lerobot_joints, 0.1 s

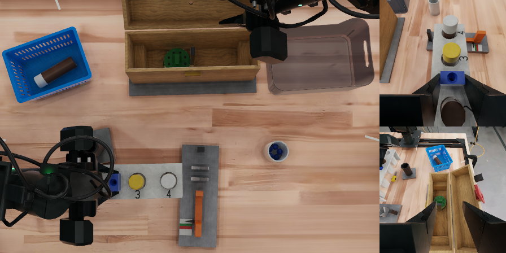R joints -42 103 95 -42 -31 -32, 246 -56 248, 0 74 -68, 100 1 1, 35. L joints -6 67 40 -21 -5 -5, -19 139 131, 2 -66 -75, -100 -2 -1, 30. Camera 2 1 858, 11 0 -99, 0 -100 0
{"right_j1.pos": -42.5, "right_j2.pos": 102.6, "right_j3.pos": 94.7, "right_j4.pos": -42.5, "right_j5.pos": -31.3, "right_j6.pos": -31.7, "right_grip.pos": 43, "left_j1.pos": -6.2, "left_j2.pos": 67.3, "left_j3.pos": 40.4, "left_j4.pos": -21.4, "left_j5.pos": -5.2, "left_j6.pos": -4.9, "left_grip.pos": 37}

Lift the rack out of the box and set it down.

{"right_j1.pos": -42.5, "right_j2.pos": 102.6, "right_j3.pos": 94.7, "right_j4.pos": -42.5, "right_j5.pos": -31.3, "right_j6.pos": -31.7, "right_grip.pos": 42, "left_j1.pos": -12.1, "left_j2.pos": 65.6, "left_j3.pos": 36.7, "left_j4.pos": -19.3, "left_j5.pos": -9.0, "left_j6.pos": -9.7, "left_grip.pos": 0}
